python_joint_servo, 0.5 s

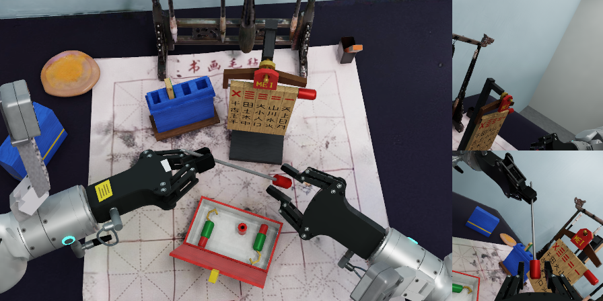R joints 39 61 -86 -110 6 -20 -29, 394 -38 188, 62 78 8, 58 -53 62, 27. L joints -74 70 103 -112 -100 -10 -31, 403 62 262, 35 -94 0, -81 -31 50, 4. Camera 164 52 808, 41 -3 -91, -6 -100 0
right.servo_j([0.679, 1.059, -1.508, -1.927, 0.104, -0.351, -0.503])
right.gripper.move(0.027)
left.servo_j([-1.294, 1.220, 1.802, -1.958, -1.748, -0.177, -0.538])
left.gripper.move(0.004)

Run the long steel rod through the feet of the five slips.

right.servo_j([0.684, 1.059, -1.508, -1.923, 0.108, -0.353, -0.494])
right.gripper.move(0.000)
left.servo_j([-1.294, 1.220, 1.801, -1.958, -1.748, -0.178, -0.539])
left.gripper.move(0.000)
